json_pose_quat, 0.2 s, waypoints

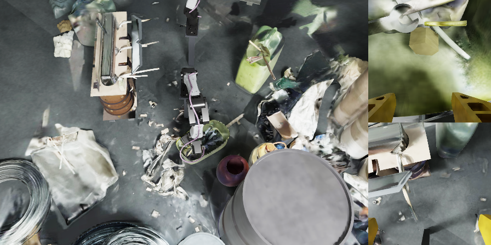R 279 -274 718, 50 0 -87, -1 -100 -1, 94. L -21 460 149, 25 -31 -92, 76 65 -1, 53. Camera -50 1163 1759, 3 -45 -89, -100 -7 0
{"right": {"position": [0.279, -0.274, 0.718], "rotation": [0.004, -0.966, 0.009, -0.257], "gripper": 0.094}, "left": {"position": [-0.021, 0.460, 0.149], "rotation": [0.183, 0.410, 0.889, -0.092], "gripper": 0.053}}

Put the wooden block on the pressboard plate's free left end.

{"left": {"position": [-0.020, 0.456, 0.112], "rotation": [0.189, 0.413, 0.886, -0.089], "gripper": 0.054}}
